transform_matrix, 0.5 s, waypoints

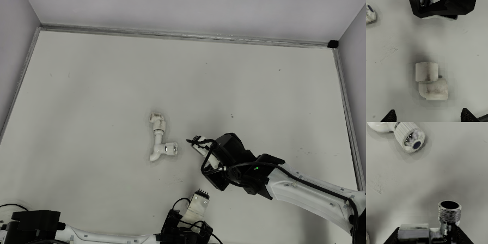R 253 -100 67, 33 36 -87, 80 -59 6, 55. L 101 -50 75, 58 -16 -80, -33 -94 -6, 69. Camera -22 -25 911, 43 2 -90, 8 -100 2
right matrix: 0.498 0.802 0.331 0.253 0.719 -0.595 0.360 -0.100 0.485 0.058 -0.872 0.067; gripper: 0.055
left matrix: 0.744 -0.332 0.580 0.101 -0.299 -0.942 -0.155 -0.050 0.598 -0.058 -0.800 0.075; gripper: 0.069

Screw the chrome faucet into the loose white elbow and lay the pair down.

right matrix: -0.100 0.819 0.565 0.254 0.704 -0.343 0.622 -0.092 0.703 0.460 -0.542 0.124; gripper: 0.014
left matrix: 0.735 -0.342 0.586 0.100 -0.314 -0.937 -0.154 -0.049 0.601 -0.071 -0.796 0.070; gripper: 0.068
